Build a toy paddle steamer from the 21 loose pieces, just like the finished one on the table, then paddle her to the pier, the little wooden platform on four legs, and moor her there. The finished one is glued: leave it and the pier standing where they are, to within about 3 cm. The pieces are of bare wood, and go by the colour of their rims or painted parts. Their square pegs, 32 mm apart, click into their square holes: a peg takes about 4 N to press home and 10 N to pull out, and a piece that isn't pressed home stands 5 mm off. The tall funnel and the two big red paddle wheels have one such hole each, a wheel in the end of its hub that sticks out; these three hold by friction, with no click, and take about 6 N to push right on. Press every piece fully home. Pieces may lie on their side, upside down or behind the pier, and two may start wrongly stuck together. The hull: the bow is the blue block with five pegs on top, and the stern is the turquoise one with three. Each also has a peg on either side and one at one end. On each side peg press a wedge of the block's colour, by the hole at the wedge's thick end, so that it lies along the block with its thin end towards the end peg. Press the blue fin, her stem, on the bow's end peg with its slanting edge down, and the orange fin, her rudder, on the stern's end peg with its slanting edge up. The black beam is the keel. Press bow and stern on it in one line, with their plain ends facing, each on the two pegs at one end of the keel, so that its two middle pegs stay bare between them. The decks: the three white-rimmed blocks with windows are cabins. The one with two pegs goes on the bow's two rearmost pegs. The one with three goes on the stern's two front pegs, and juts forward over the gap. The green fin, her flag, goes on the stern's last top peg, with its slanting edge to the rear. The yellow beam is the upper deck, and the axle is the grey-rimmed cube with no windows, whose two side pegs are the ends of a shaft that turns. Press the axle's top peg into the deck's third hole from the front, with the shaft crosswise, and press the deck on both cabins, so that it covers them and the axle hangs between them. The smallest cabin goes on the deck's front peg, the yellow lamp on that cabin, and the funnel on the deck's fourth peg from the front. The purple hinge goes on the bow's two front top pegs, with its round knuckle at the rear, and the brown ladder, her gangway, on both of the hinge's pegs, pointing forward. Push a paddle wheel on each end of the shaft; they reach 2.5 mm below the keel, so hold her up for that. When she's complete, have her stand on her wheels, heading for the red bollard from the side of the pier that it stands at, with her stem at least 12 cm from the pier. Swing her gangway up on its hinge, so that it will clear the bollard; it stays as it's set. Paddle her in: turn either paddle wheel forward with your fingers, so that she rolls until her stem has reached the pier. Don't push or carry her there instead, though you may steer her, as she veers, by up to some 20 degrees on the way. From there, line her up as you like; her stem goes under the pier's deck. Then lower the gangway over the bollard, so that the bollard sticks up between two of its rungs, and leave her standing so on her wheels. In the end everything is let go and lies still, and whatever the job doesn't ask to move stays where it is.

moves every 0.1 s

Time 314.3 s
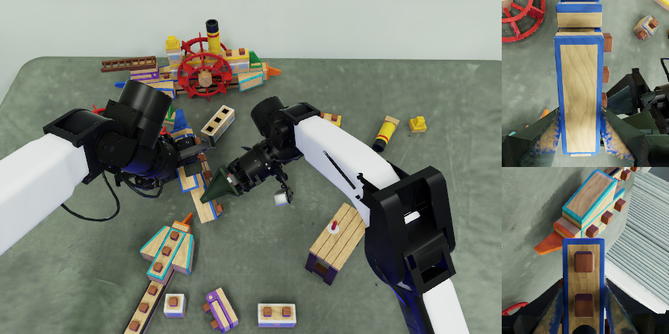C553 R484655341419548467481424437031 L478640348528586542592464513031

R503504502 L503502500
R502502501 L502501501
hold
hold
L501499498
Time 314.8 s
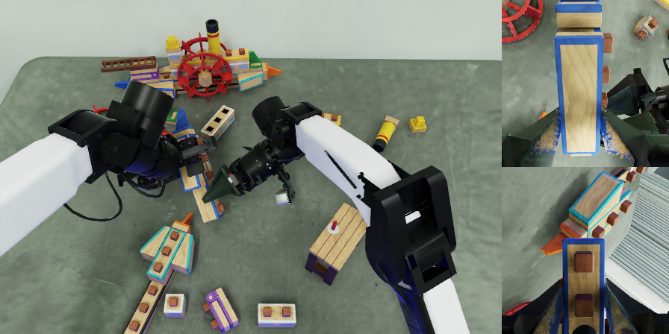C553 R484655342420550468479425437031 L479641348529586542592463513031

L501499498
L500499498
L500499499
L500499499
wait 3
R497496498500499502490 L500503502499499500490
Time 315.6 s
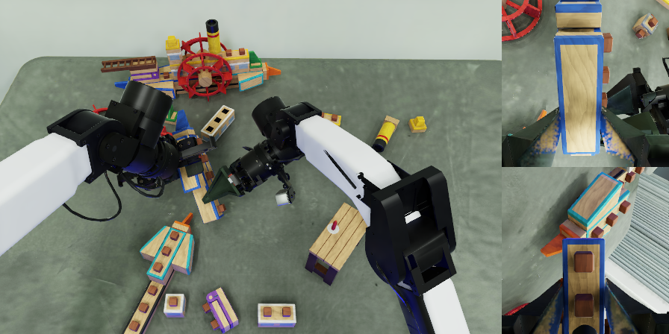C553 R484655342420550467479425437031 L479641348529586541592463513031

R495491496501498503490 L500507506499498501490
R495489496500498504490 L500508506499499501490
R494487494500498505490 L499507506500501501490
R493487494501498505490 L498506504501500500490
R493486493501497506490 L498506504502498501490
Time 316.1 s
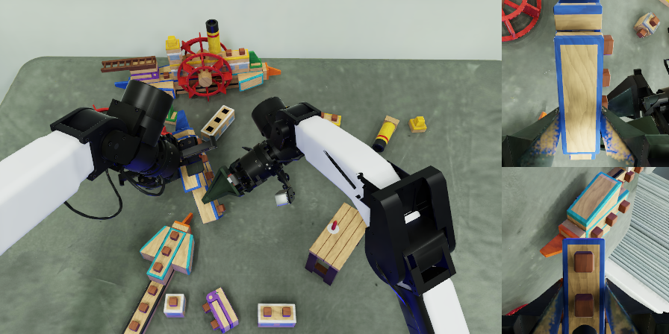C553 R484656342420550467478425438031 L479642349530586540592462513031

R493485493501497506490 L499504504
R493484493500497506490 L499504504500498501490
R493484493500497506490 L498504505
R493484493500497506490 L499503504
R493485493501497506490 L499504504
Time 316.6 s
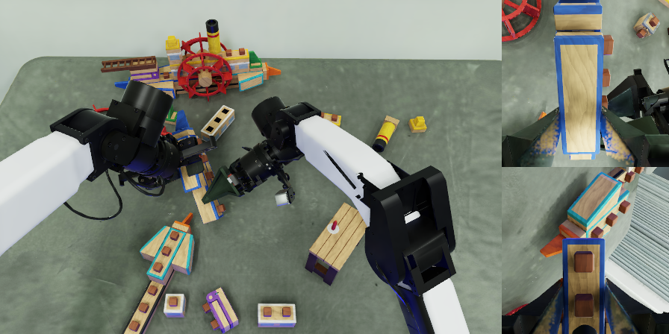C553 R484655342420550467478425438031 L479642349530586540592462513031

R493485494500497506490 L498504504
R496491496500498504490 L499502503
R498495498500499503490 L500500502
R499499500500500502490 L500500501501499501490
R500501501500500501490 L500500500
R502504502500501499490 L501499500500500500490
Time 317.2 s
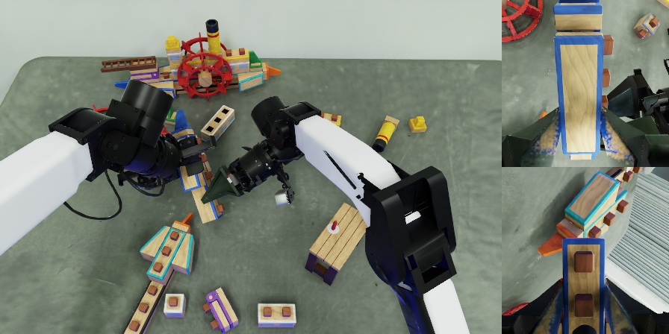C553 R484655341420550467479425438031 L478642349529587541592463513031

R504507503 L502499500
R504508504 L502499499
R503506503 L502501501
R502504503 L502503502
R502505503 L502502502
R503505503 L502502502
R503505503 L502502502
R503505503 L502502502
R503505503 L502502502
R502504503 L502502502
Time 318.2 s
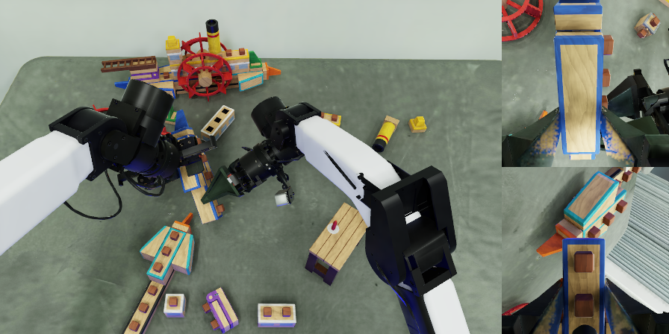C553 R484655341419549467479424438031 L478642349529587541592463513031

R502504503 L502501501
R502503502
R501503501
R501503501
R501503501
R501503500
R501502501
R501502501
R501502500
hold
R501502501
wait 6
L500500500500500500516
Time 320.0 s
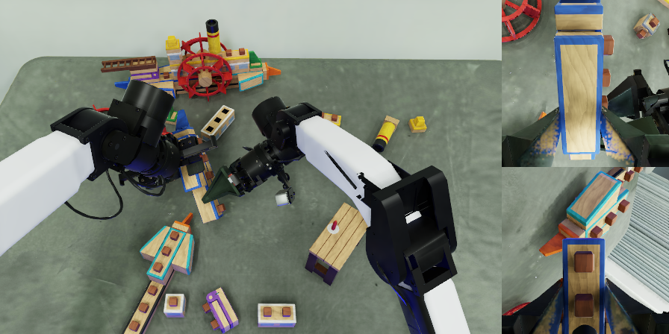C553 R484655342419549467479425438031 L479642349529587541592463513031

L500500500500500500516
L500500500500500500513
R502505502 L501496501
R503506502 L501495501
R503506502 L501495501
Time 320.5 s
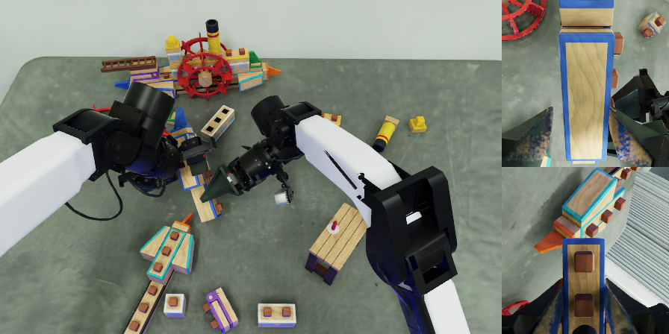C553 R484654342419549467480425437031 L478643349528587540592464514045

R503505502 L502496500
R502504501 L498485495
R501503500 L494474490
R501505498503498498490 L492468483502503499500
R501507497507496496490 L491471478504505500500
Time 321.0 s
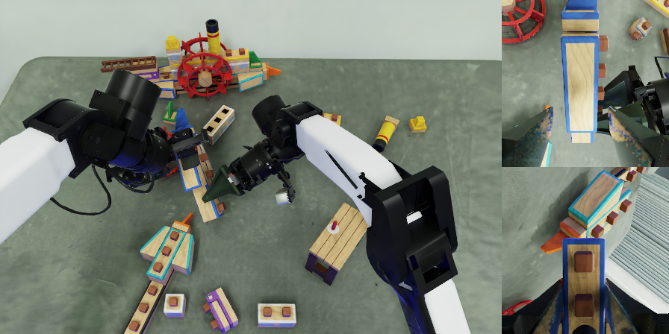C553 R485655342420552468478427435031 L476633345530585542592462512045

R501506496506496496490 L493481482503505501500
R500506494510494494490 L495485479505508502500
R502507494514492492490 L495486473508511502500
R503508493517490491490 L494483468512515502500
R504506494517489491490 L495484468514516502500
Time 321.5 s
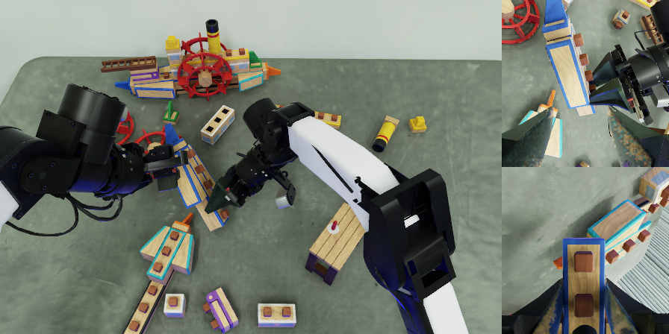C553 R485660340431566471479443421031 L472624333535580548593463493045

R506506494517488491490 L496489469515517503500
R508506494517487490490 L496491469516517503500
R509503495517487490490 L496495471517516503500
R510504495516486490490 L497497471517516503500
R511504496515486489490 L498500474516515503500
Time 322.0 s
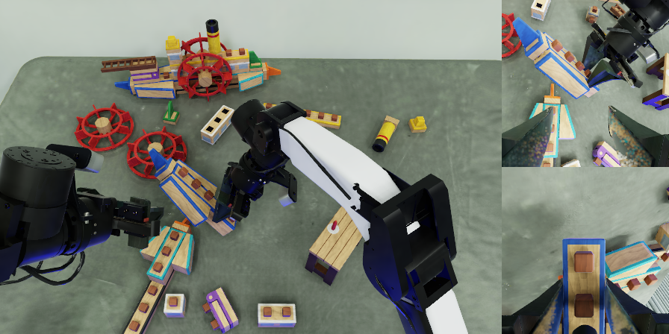C553 R489663337448582477490467406031 L469622317545569557589473463045

R512504496514486489490 L498501476516514503500
R512501497515485489490 L498503480515513503500
R512498498515485489490 L499503482514512503500
R513498498514485489490 L500503485513510502500
R514499499513484488490 L500504486512509502500
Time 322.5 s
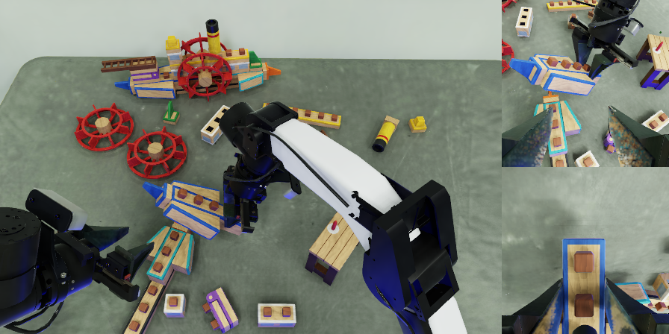C553 R494664336466593485509488401031 L467624308552558562582486444045

R515498500513484488490 L500504488511508502500
R515497500513484488490 L501504490510507502500
R514495500512483488490 L501503492509507501500
R515496500511483487490 L501503493508506501500
R516495501511483486490 L501503493507505501500
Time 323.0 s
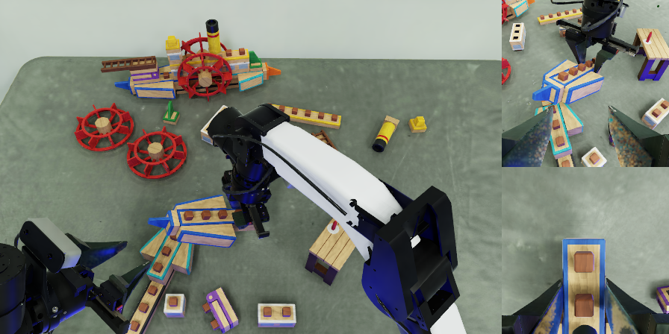C553 R500663335486599495533500405031 L467627303557552564576496436045

R517493503512483486490 L501503494507504501500
R516491503511483486490 L501501497505503501500
R516492503511483486490 L501499499502502501500
R517494503510483485490
R517493504510483485490
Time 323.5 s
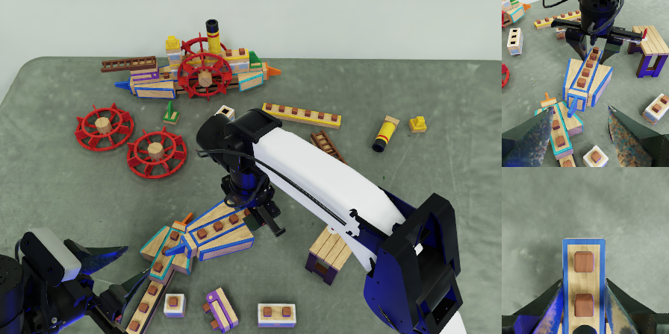C553 R505661336503600507554504416031 L467628302558550564574499433045

R516501504508485485490
R515508504507486486490
R511512505506490490490
R507511505505493493490
R504504506505497496490
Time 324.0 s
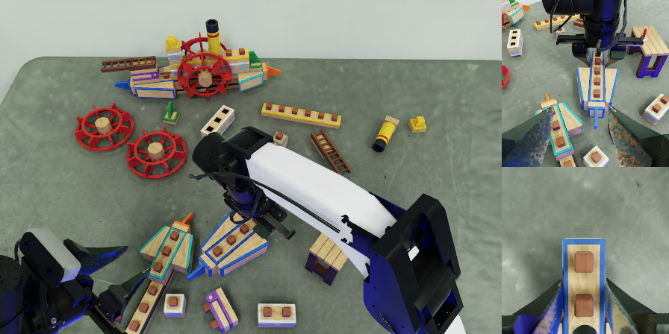C553 R509666336516598514569499428031 L467627302558550564574500433045

R503503505504498497490
R503505504504499497490
R504504503503499497490
R503503504503499498490
R503504504503500498490
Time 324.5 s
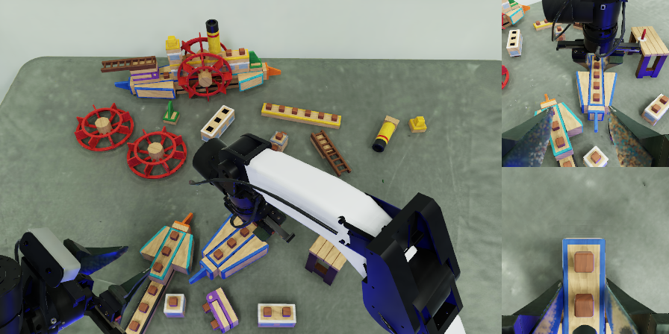C553 R509669336516597516570500429031 L467627302558550564574500433045

R504503503503500498490
R504504503503500497490
R504504503503500497490
R503502504503500498490
R503500503502500498490
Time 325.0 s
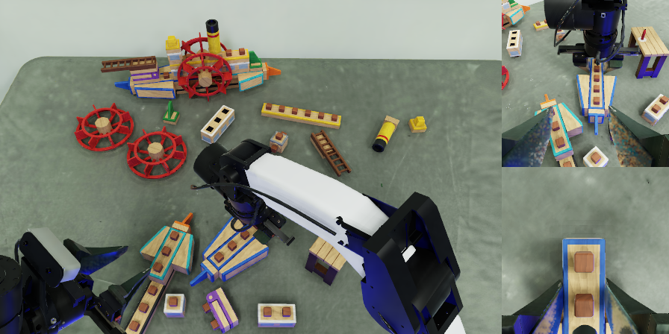C553 R509672336516597516570500429031 L467627302559549564574500433045

R503499503502500498490
R504499503502500497490
R504499503502500497490
R504499503502500497490
R503498502
R502499501
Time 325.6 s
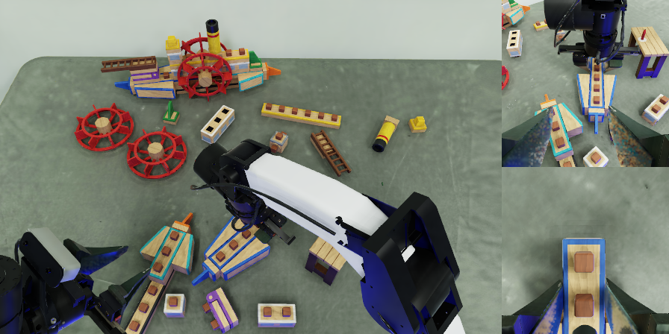C553 R510671337518597517570500429031 L467627302559549564574500433045

hold
hold
hold
R500503500
R500506500500500501490
R500506500
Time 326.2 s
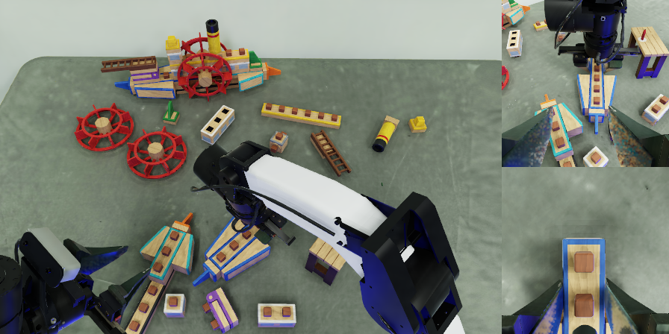C553 R510672337519597518570500429031 L467627302559549564574500433045

R500506500499500502490
R499507501
R500506500
R500504500
R500503499
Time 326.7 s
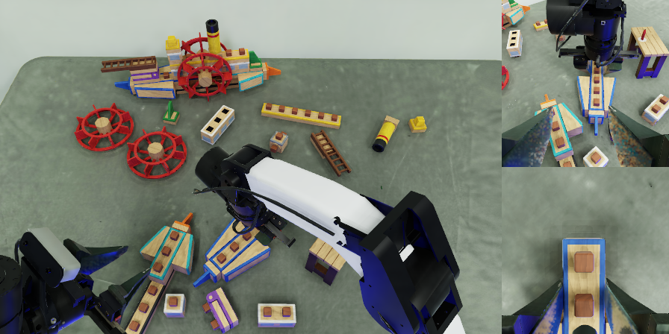C553 R510674337518597518570500429031 L467627302559549564574500433045

hold
hold
hold
hold
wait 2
R500500500499500501516
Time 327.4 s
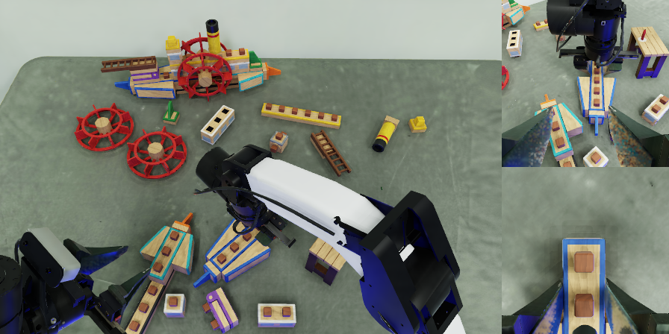C553 R510674337517597517570500429031 L467627302559549564574500433045

R500500500499500501516
R500500500500500500513
hold
hold
hold
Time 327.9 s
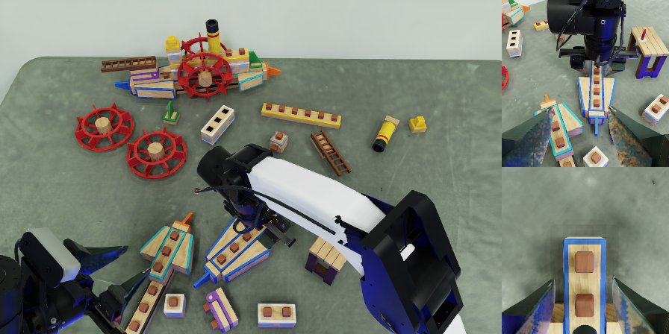C553 R510674337516597517570501429046 L467627302559549564574500433045

hold
R498487498 L498503509
R495475496 L497506517499500502500
R489468489500501500500 L494509525499501504500
R487467483499503500500 L492509528499502504500
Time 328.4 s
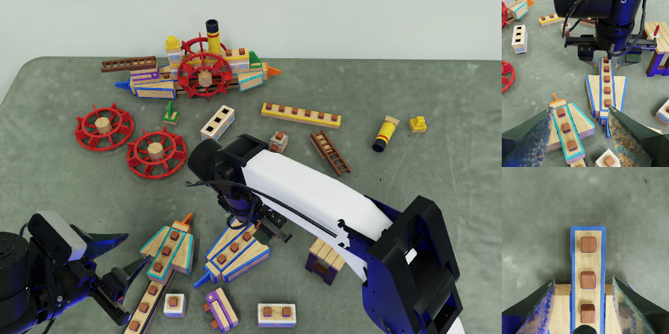C553 R508667336516597517571501429046 L465630308557552564575500433045

R492478485499503500500 L494505520500502502500
R491486480499504500531 L492505519500503501500
R487489475498506500531 L488507525500502501500
R481489469499506500518 L483510528
R481491467499507500500 L481510527500502500500
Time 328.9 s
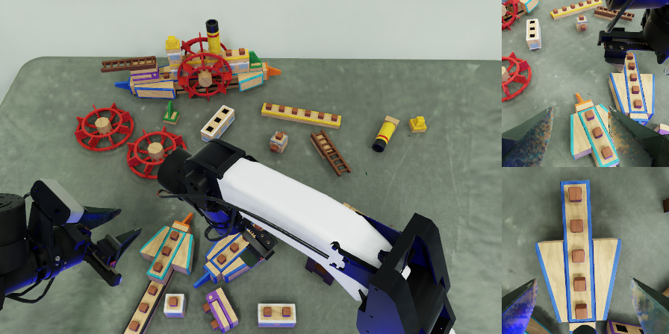C553 R501659326517597516567501426076 L459634320556555562574501433045

R484494467498508499500 L479509524
R485495467498508500500 L479509522
R487498466498508499500 L480508518502502499500
R488498467499508499500 L481508515502502498500
R490498470499508499500 L484507512502502498500
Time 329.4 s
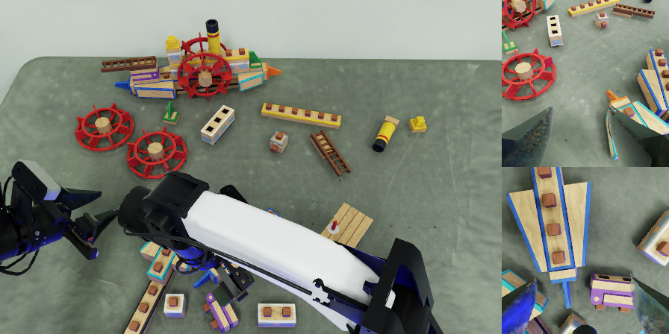C553 R492657309520597514559500419076 L447639331556554563574500433045

R492499473499507499500 L485506510
R494500476499506499500 L487505508501501498500
R495501478499505499500 L488505507
R496502480499505499500 L490505506
R498502482499505499500 L491505504501501499500
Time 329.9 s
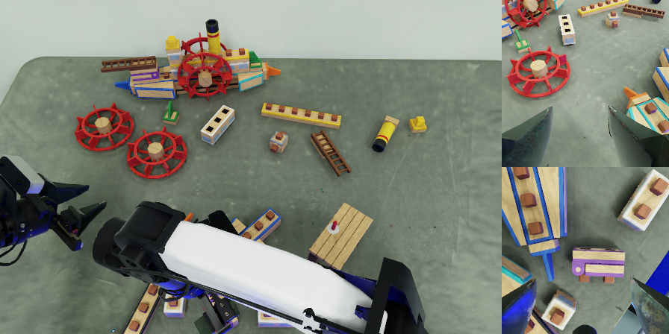C553 R489656300521597514553501415076 L441641336557551564574500433045

R500503488498503499500 L495503502
R501504490498503499500 L496503501
R502505491498503499500 L496505501499501498500
R501505491 L497504501
R501505495 L498503501
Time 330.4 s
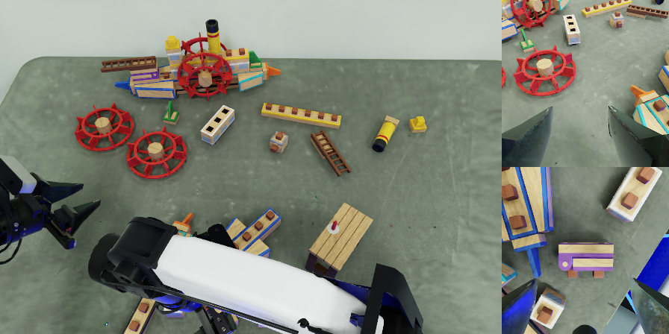C553 R489658296523597513551500414076 L438642337558550564574500433045

R502506498 L497502501500500499500
R502505499 L497503500
R501504499 L499503499
R502505500 L501504498
R502503499 L502503498
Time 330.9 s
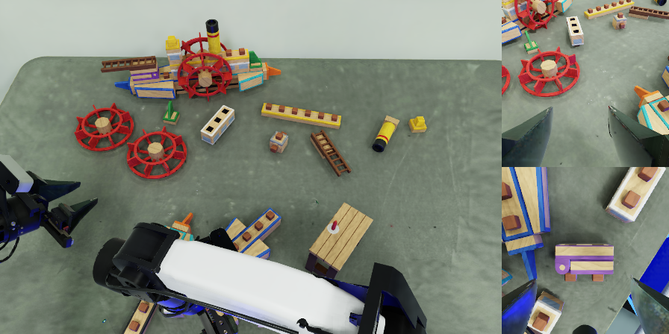C553 R489661296523597513550500414076 L437641338557549565574501433045

L502504498
L501504498
L501503498
L501502499
L501502499
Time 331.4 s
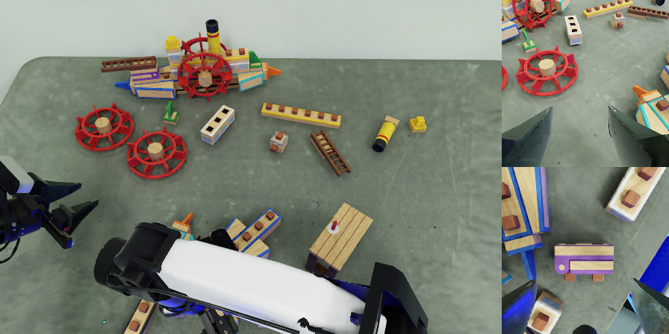C553 R489661296522597512550500413076 L437642337558550565574500433045

hold
hold
hold
R502505501
R503509501
R501512502
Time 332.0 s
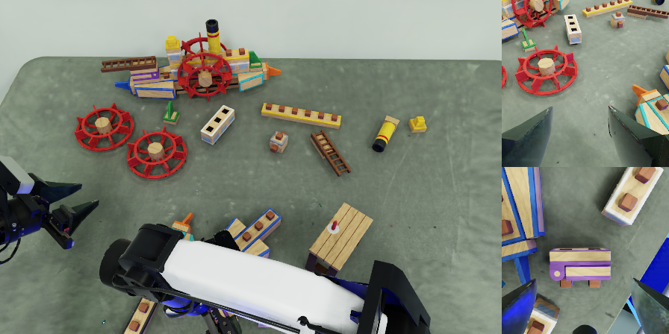C553 R491663296523597511549498413076 L437642337558550564574500433045

R500511503
R500513503
R501514503
R499510503
R498508503
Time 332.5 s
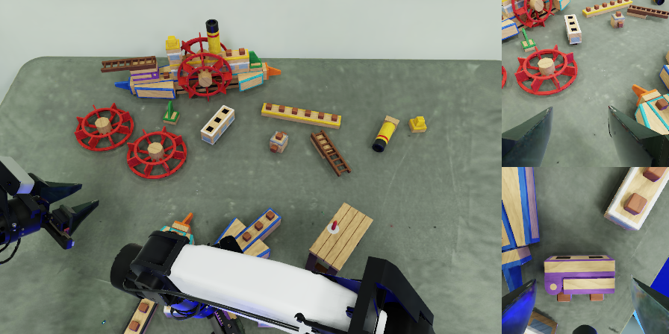C553 R492669296523597511549498413076 L437642337558550564574500433045

R499509502
R500508502
R499507502
R499507502
R500507502
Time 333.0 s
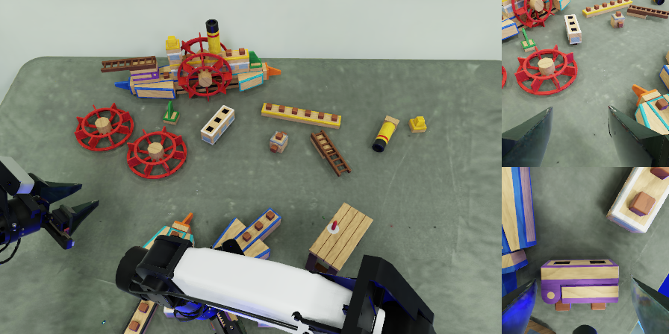C553 R493672297523597511549498413076 L437642337558550564574500433045

R500507503
R500507503
R499504502
R498502501
R498501501
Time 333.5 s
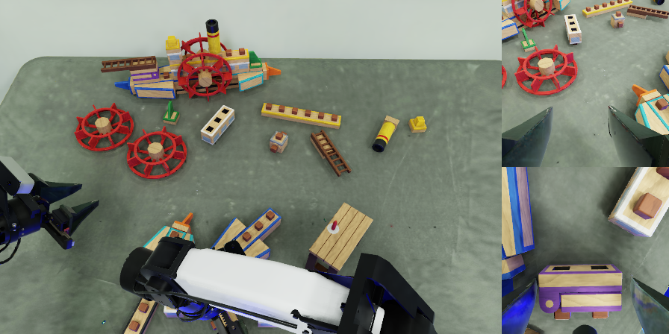C553 R493674297523597511549499413076 L437642337558550564574500433045

R498501501
R498501501
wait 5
R500500500501500500460
R500500500501500500460
R500500500501500500460
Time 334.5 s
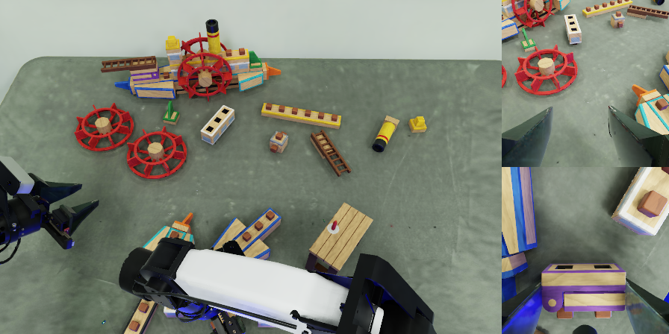C553 R492674297522597512550500413063 L437642337558550564574500433045

R501500500500500500460
R501500500500500500460
hold
hold
hold
hold
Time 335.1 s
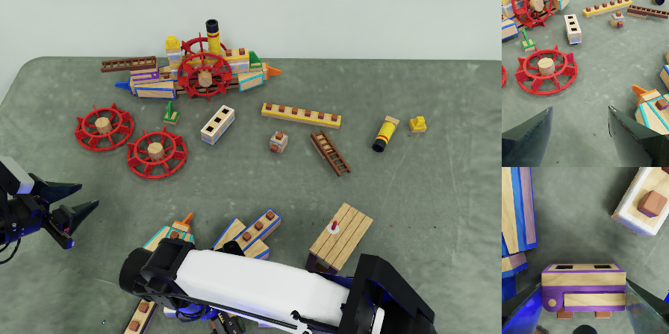C553 R492674297522597512550500413063 L437642337558550564574500433045

R500487500 L505499498496501497512
R499474500 L511497496492502494512
R494466508503503504490 L517494493487503490507
R491464514506505509490 L521493490484504488500
R489474521508508514490 L522492488482504487500
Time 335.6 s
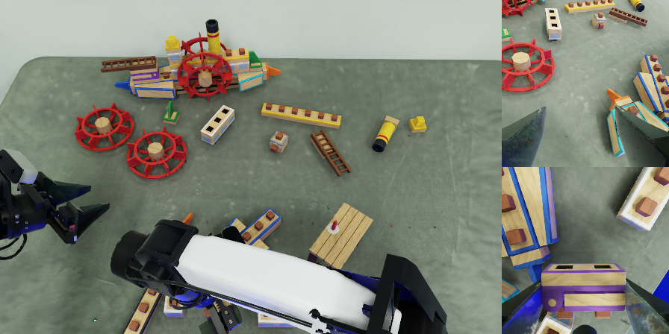C553 R491664300518597515548504412063 L442641335565552555571483432057

R487483526510509516490 L523491486481504487500
R485490529510510517490 L522489486481503488500
R484491529510510518490 L522489485481503489500
R485489529511510519490 L520489486483503490500
R485487530511510519490 L519489487484502491500
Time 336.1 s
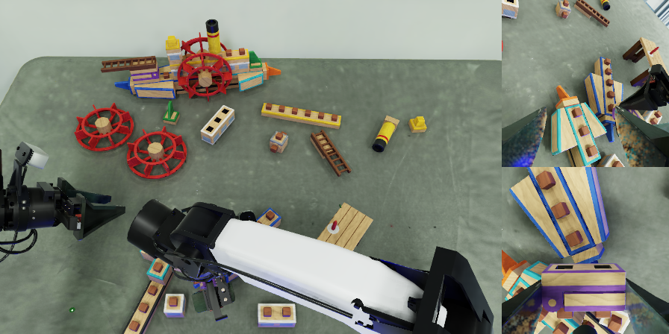C553 R486659312495595529528530409063 L453636328578552534561449439057

R486486529511510518490 L517490490486502492500
R488485528510509518490 L515492491488501493500
R490484525510508516490 L513495494490501495500
R490484523509507515490 L513496496492501497500
R492485520508506513490 L511499499496501498500
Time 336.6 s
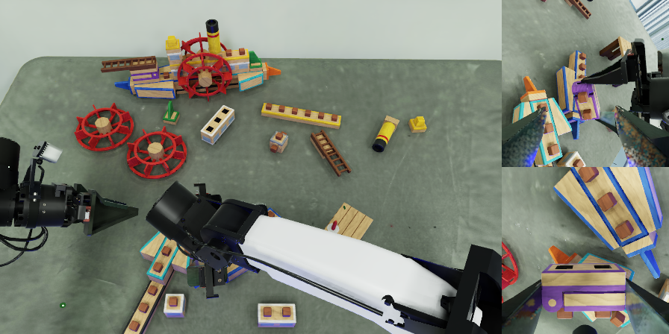C553 R483654323479587544508546412063 L459634325583551524555434448057

R494485518507506512490 L509502501
R495488512505504508490 L506502502
R495489510504503508490 L505502503
R496489510504503507490 L505502503
R496489510504502507490 L504502502
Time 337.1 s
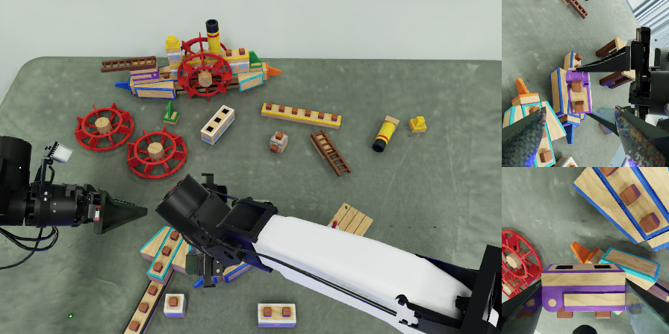C553 R483651327474582550498551414063 L463634325584550523554433449057

R495489509504502507490 L501502502
R496490509503502507490
R496490508503502506490
R496490508503502506490
R496490507504502506490
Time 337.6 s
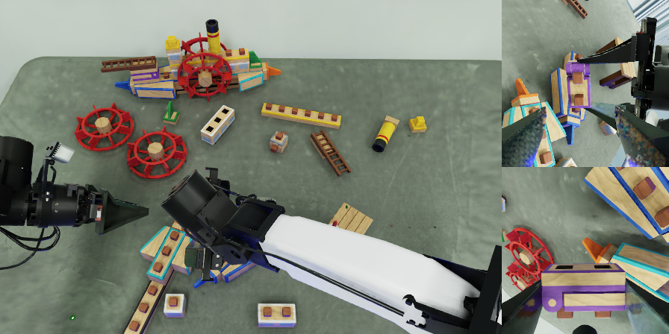C553 R482650329471579553493554416063 L463635325584550523554433449057

R497491506503501505490
R496491505502501504490
R497493504502500503490
R496493503502500503490
R496493503
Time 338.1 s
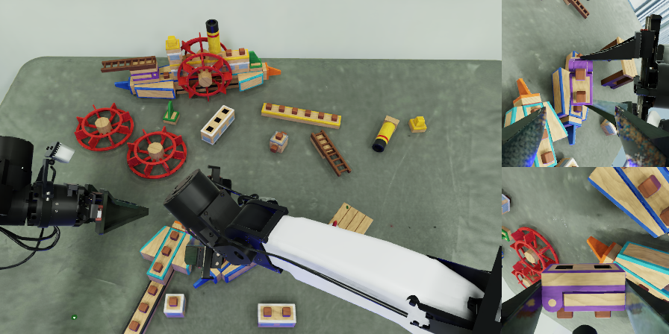C553 R483649330470578555491555417063 L463635326583550523554434449057

R496494503
R497495502
R498497502
R499498501
hold
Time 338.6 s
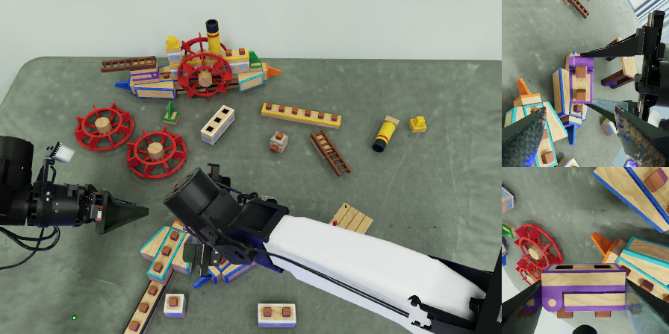C553 R482648331468577556489556418063 L463635326583550523554434448057

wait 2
L509505502
L518511505
L522515507500500499500
L521516508
L519513508
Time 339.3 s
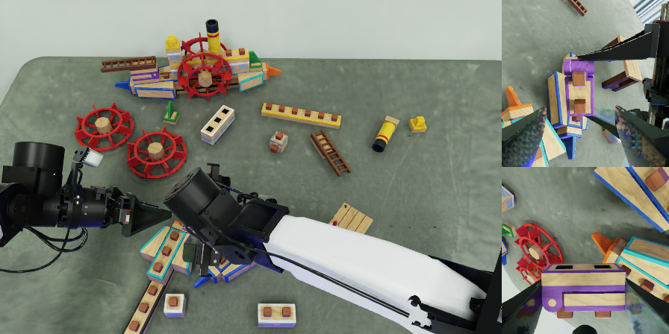C553 R482648331468576556489556418063 L471640327584550522553434446057

L518511507
L515510506
L513509506
L508506504
L507505503
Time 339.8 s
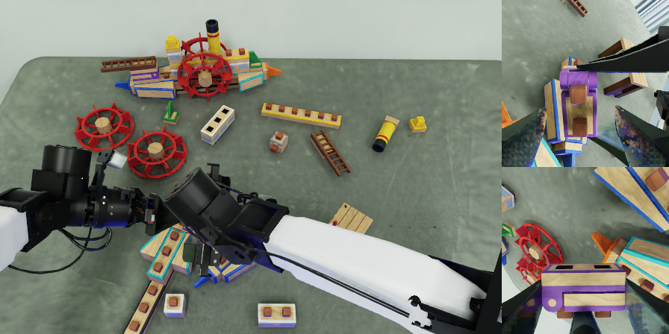C553 R482648331468576556489556418063 L478644330584550523553435446057

L507506502
L506506502
L505505502
L505505502
L505505501
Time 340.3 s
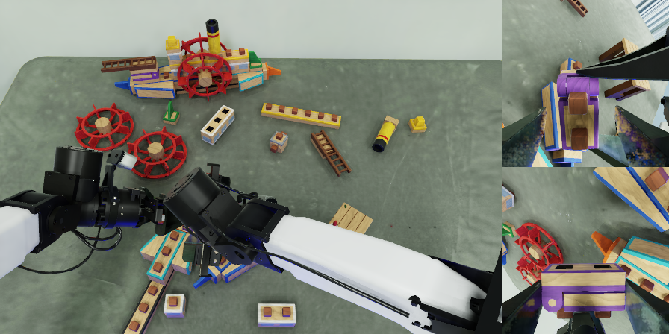C553 R482648331468576556489556418063 L481646331584550523553435446057

L505505501
L505505502
L503504502
L501502501
hold
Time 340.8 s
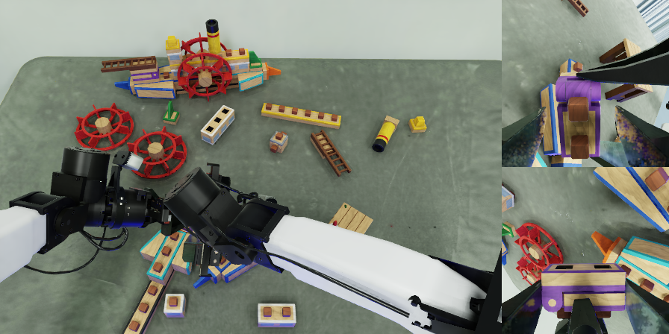C553 R482648331468576556489556418063 L483647331584550523553434447057

hold
hold
L499501500499499500460
L499501500499500500460
L499501499499500500460
L500501499499500499470
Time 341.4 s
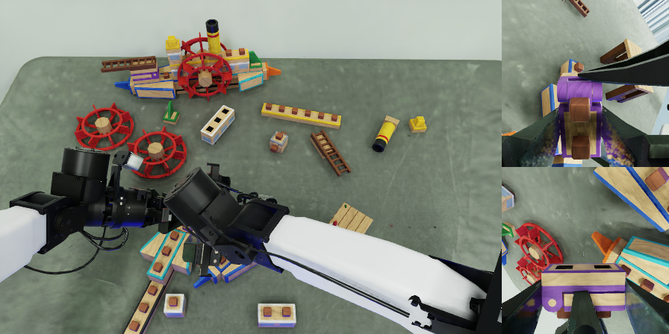C553 R482648331468576556489556418063 L482647331584550523554434447031

L500501499499500499470
L500500499499500500470
hold
hold
hold
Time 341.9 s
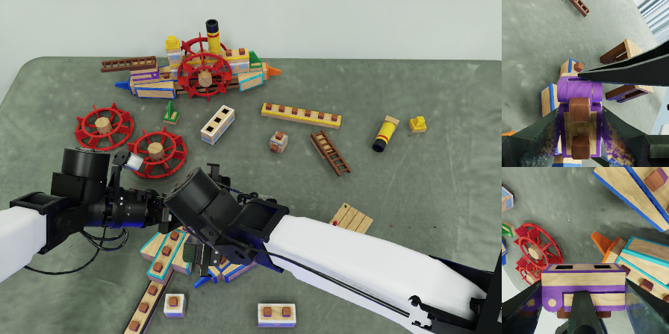C553 R482648331468577556489555417063 L482647331584550523554434448031

hold
R500499501500500500514
R500499501500500500513
R500499501500500500511
R501502499 L500499502
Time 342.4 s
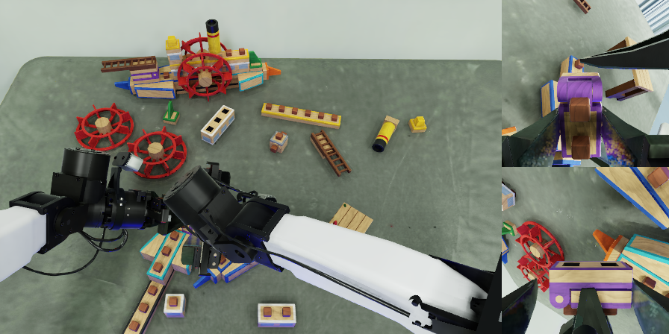C553 R481647331467576556489556418075 L482648331583551522554433449031

R501502499 L501498502
R501502499 L501498501
R505492493 L500498501
R508483486
R516478484499498499500 L505502503499501504490
R524480485498496499500 L509505505497501508490
